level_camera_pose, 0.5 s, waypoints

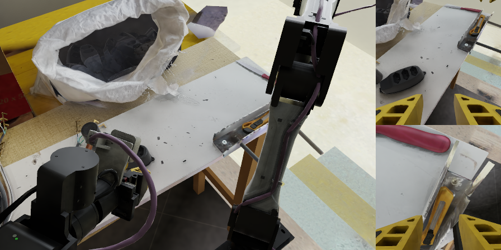R 261 612 639, -4 100 1, 85 4 -53, 35. L -101 510 313, 35 50 80, 92 -1 -40, 29. Camera 701, 0 78 63, 100 0 0
R565653410496600501585504447035 L475627328535550580592499460029

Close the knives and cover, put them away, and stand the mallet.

R564655418504600505599497489035 L475627328534549580592499461030
